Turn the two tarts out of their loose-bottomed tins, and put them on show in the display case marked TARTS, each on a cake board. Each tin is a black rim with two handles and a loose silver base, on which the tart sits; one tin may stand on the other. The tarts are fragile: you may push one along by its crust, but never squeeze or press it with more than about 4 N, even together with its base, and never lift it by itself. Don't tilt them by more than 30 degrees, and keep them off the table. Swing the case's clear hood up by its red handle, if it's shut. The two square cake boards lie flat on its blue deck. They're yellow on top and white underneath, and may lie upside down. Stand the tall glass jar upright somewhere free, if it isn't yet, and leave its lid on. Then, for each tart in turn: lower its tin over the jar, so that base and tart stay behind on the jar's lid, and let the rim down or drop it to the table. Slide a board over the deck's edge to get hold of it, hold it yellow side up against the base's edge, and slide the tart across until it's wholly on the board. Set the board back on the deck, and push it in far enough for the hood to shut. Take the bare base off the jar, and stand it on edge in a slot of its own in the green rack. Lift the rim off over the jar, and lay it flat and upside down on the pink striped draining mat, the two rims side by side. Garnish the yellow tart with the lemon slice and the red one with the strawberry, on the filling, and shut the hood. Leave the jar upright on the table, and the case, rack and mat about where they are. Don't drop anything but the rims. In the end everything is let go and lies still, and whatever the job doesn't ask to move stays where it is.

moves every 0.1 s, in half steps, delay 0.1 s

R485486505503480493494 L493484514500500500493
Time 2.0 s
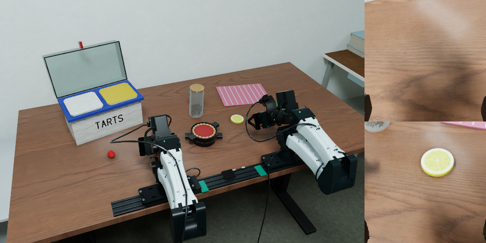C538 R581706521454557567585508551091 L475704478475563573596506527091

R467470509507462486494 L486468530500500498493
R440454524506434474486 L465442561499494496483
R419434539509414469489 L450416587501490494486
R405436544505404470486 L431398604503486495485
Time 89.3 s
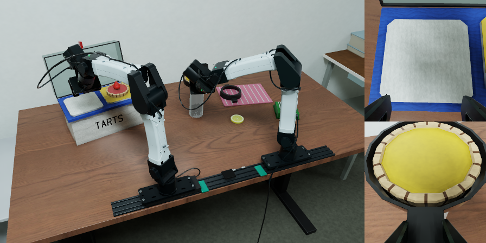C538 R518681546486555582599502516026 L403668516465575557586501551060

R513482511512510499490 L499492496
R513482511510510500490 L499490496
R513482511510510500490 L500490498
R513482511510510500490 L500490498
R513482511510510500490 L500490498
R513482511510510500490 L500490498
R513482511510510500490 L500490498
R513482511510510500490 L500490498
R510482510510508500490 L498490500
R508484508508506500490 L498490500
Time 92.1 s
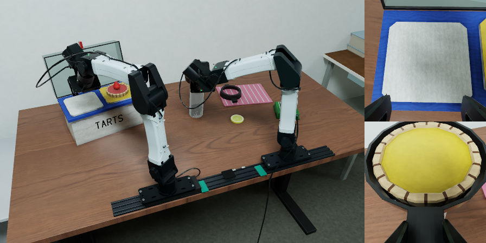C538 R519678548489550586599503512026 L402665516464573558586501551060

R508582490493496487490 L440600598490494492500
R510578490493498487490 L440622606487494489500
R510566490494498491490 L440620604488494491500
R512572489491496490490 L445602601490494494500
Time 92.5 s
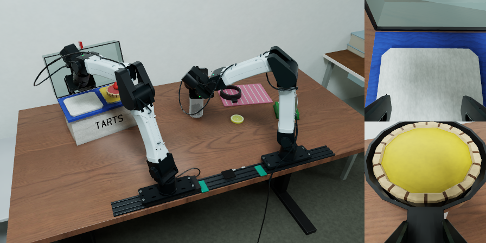C538 R518687547489550586599501512026 L392677533466575556586501551060

R517584486489496488490 L450592595490496494500
R519602485489496486490 L459578581490496494500
R519616485489496488490 L467572571492496494500
R519626483489496488490 L477572554493496495500
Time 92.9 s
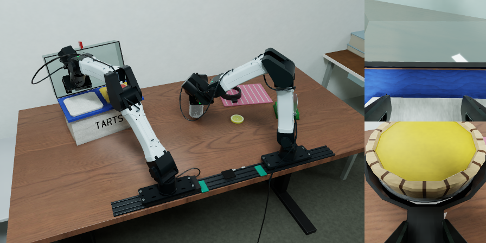C538 R518697547490551586599500512026 L384684547467576555586501550060

R521628483489496488490 L484576545493496495500
R523626483489496488490 L498558525493496495500
R523624483489496488490 L507538511496496499500
R524622480489496488490 L508540506
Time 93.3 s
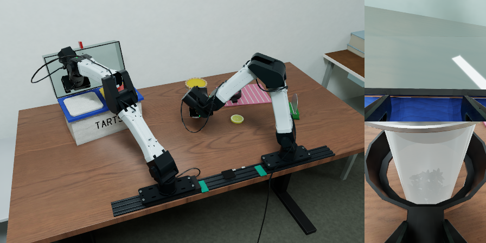C538 R519713547490551585599500512026 L381687552466575556586502550060

R524620480491496490490 L511552502495496497500
R525604482491496490490 L513544501495496497500
R525590482491496488490 L513534501495496497500
R523566484491496490490 L510524491
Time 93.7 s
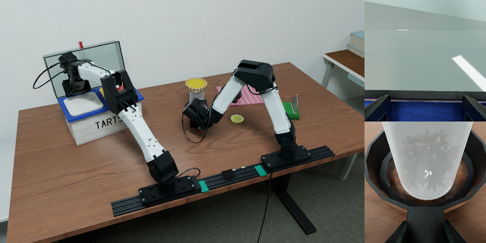C538 R519725546490551585599500512026 L381692552466576556586502551060

R521552485492496492490 L508526482497498497500
R513524487493496497527 L515532474
R510506490494496499527 L523536474497500495500
R509506488494496499517 L527536467494500493500
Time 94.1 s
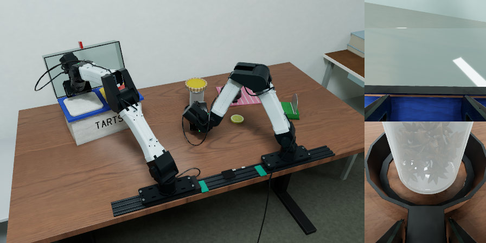C538 R519728547489550586599501512051 L382692550465574557586502551060

R509506488494496499500 L530536460494500493500
R509508488494496499500 L529538456492500494500
R509508488494496499500 L529540455492500492500
R511508487493496497500 L528542453492500492500
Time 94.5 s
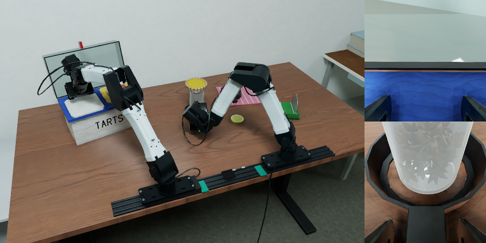C538 R519728547489550586599501512052 L386692546465574558587502550060

R511508487493496497500 L528544453492500494500
R515506466489494498500 L528546453492498492500
R518504443487494497500 L527546455492498492500
R531482409470474486500 L522548462490498492500
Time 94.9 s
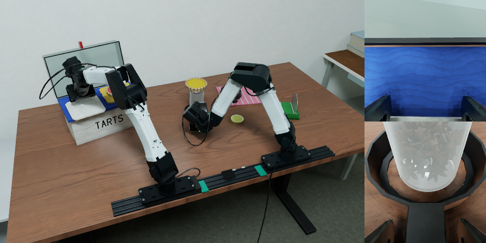C538 R520728543489552585599499513052 L389691540465573559587502550060

R539458393456456477500 L520548469490498492500
R557428415442436472495 L512516479493498495500
R564418438435420468495 L503484487495498497500
R554400467441400476500 L502456483490500502500
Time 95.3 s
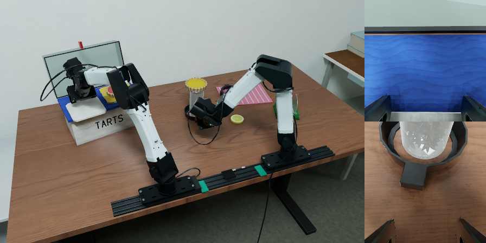C538 R529713532482571568593489536048 L391690537466574557587501550060

R536384486450388489500 L496428480490500509500
R509372496463378508500 L515444447486514536500
R492364502473372525500 L535472412478526558500
R487376515483374535500 L563500381474534574500
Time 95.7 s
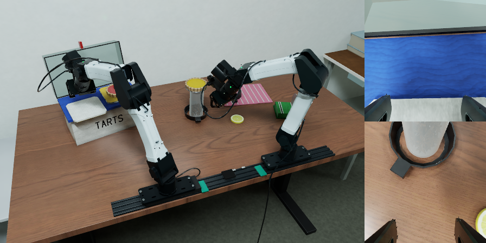C538 R539692539463584540570496571048 L394680531460571558589515544060

R479382525491376543500 L570516373471540580500
R467386542509390547500 L574528383471544580500
R461388556524402550500 L575532395473548582500
R459404552521422548500 L569544415475548581495
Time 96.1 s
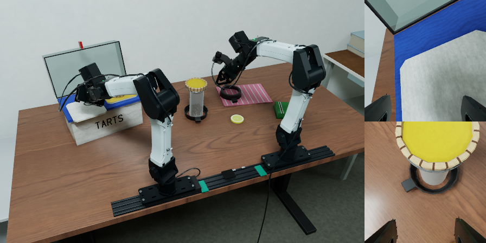C538 R540675551440577521537503593048 L404676514444552564580553528060

R460422548514436544500 L564556430475550580495
R458460522501458531500 L554582451474550574491
R456484504494474520500 L550600466473550572494
R462492486491484514500 L546596475475546571493
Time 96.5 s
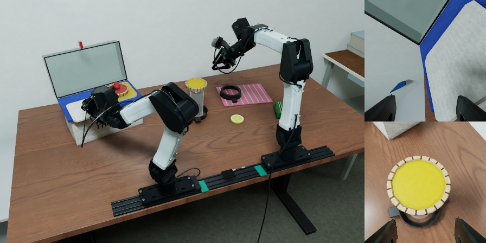C538 R534665564426566512513496599048 L411677501438520576541591509050

R467494483491486512500 L544594478477544569500
R472496478491486512500 L531590483479532554500
R481498480490488510500 L522590489484524538500
R485500479488490511500 L509582504487514515500
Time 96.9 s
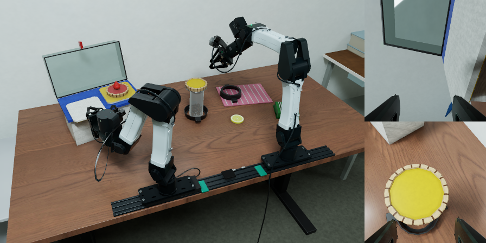C538 R532664564425566512512495599048 L413682498445500584503600502046

R485498479488490511500 L501578512491506496500
R485500479488490511500 L501556514494502491500
R487500478488490511500 L499542515498500492500
R487500478488490511500 L501530512499500494500
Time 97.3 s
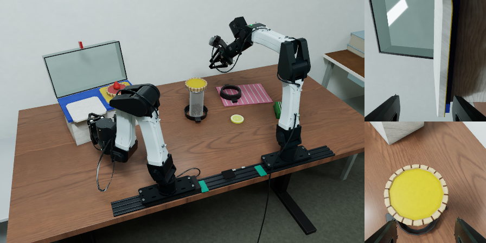C538 R532664565425565512512495599048 L412689499449499586496600499046

R487500478488490511500 L500528510498500492500
R487500478488488511500 L501526506498500490500
R487500478488490511500 L501524506498500490500
R487500478488490511500 L503526503498500490500
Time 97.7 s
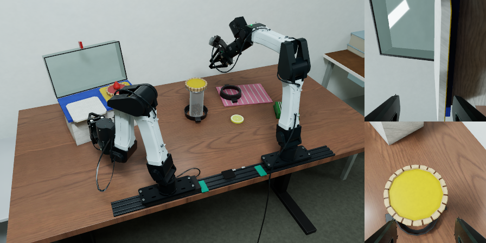C538 R532664565425565512512495599048 L412689499449499586496600499046

R486500476488490511500 L503526503498498490500
R486502476488488509500 L503526503498498492500
R486502476488488509500 L503526503498498492500
R486502476488490509500 L503526503498500490500
R486502476488490509500 L503528505498500490500
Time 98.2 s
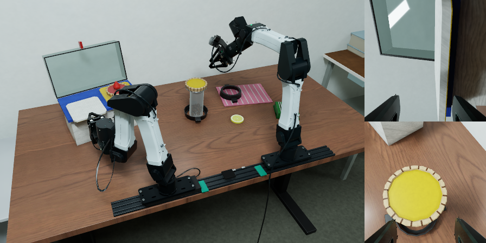C538 R532664565425565513512495599048 L412689499449498586496600499046

R488502476488490509500 L503528503498500490500
R488502476488490509500 L503528503498498490500
R488502476488490509500 L503528503498498490500
R488502476488490509500 L500536508499498486488
R488502476488490509500 L495546513500496482488
R488502476488490509500 L493550522500496484486
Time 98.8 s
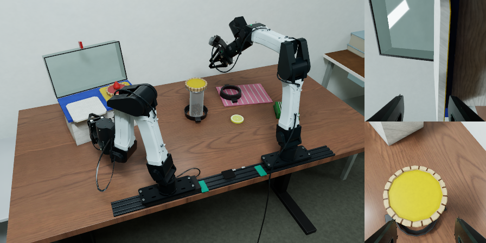C538 R532664565425565512512495599048 L412690500449499586497600499037

R489502478488490509500 L487546525501496485491
R490504482490492509500 L486544528498494484494
R493504487491494506500 L484540528498494482500
R495506489493494504500 L486538528498496482500
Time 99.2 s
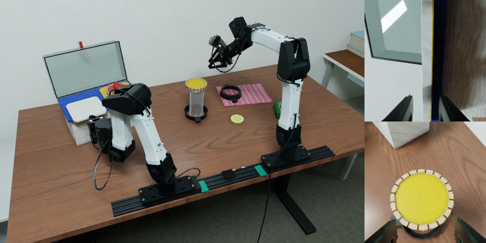C538 R531663563423563509509498600048 L410693504450500586498600499025

R496506491495496503500 L485538526498496484500
R496504493495496503500 L490536521499496486500
R496504493495496503500 L494536518499496486500
R496504493497496503500 L497520507500498492476
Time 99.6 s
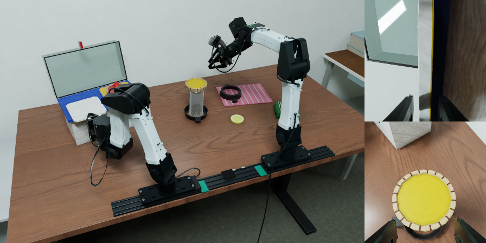C538 R531664563423563508509499600048 L408693508450500586499600499024

R496504493497496503500 L498504500502498498476
R498504492 L500506500499498496493
R498504492 L500506500499498496493
R496504493497496503500 L500506500501498496493
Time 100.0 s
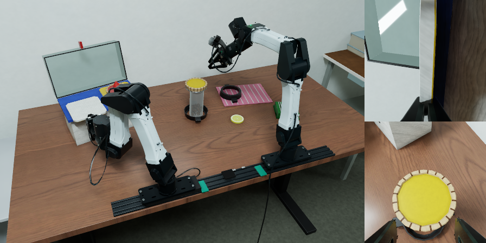C538 R531664563423563508509499600048 L408693508450500586499600500008

R496504493 L500506500
R496504493 L513492493505500487493
R498504492495498503500 L526476486509502477493
R496504493497498503500 L551436482524510445493
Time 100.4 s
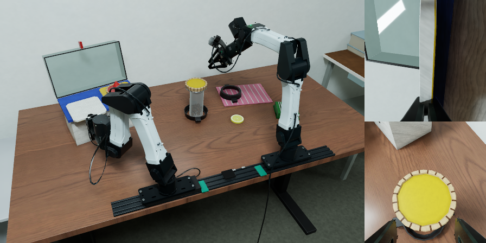C538 R531664563423563508509499600048 L408692508450501587501600500008

R499504494 L574412481538516415493
R499504494 L583370487553520400493
R499504494 L585350493561522390493
R499504494 L581372506559516382493
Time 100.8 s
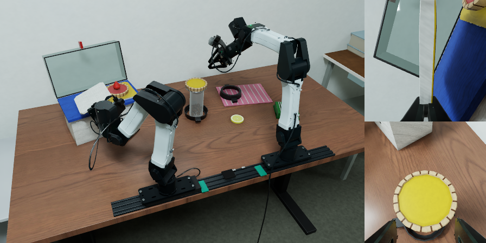C538 R530663563423563507509499600048 L418674506457504590538591514008

R499504494 L579388515558510376493
R499504494 L587428531552510369493
R499504496 L588450544548506366493
L591474557543506363493
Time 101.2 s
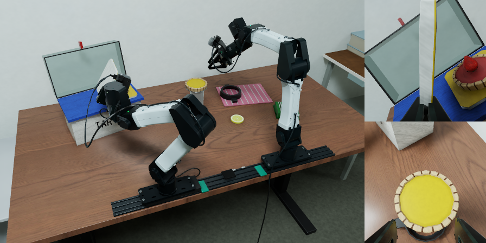C538 R530664562422563506508500600048 L434656508468504595584548527008

L591486566539502364493
L591528574530500360493
L590562578521500356493
L582586580514502355493
